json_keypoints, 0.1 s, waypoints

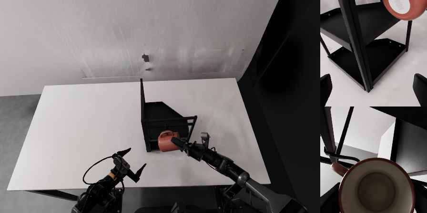R 212 -44 259, 58 80 -13, 22 -31 -93, 81. L 162 151 188, 70 -62 -36, -70 -71 -12, 98. Camera -97 26 1062, 53 0 -85, -3 -100 -2
{"right": {"points": [141.9, -140.2, 274.5, 200.9, -28.6, 305.9, 223.0, -59.4, 212.6]}, "left": {"points": [78.9, 225.5, 230.5, 121.1, 108.7, 180.7, 203.6, 192.4, 194.9]}}

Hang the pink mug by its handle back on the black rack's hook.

{"right": {"points": [144.7, -138.4, 262.9, 206.1, -29.5, 285.8, 223.8, -55.4, 208.0]}, "left": {"points": [79.9, 226.0, 231.2, 121.2, 108.7, 181.1, 204.7, 193.3, 194.5]}}
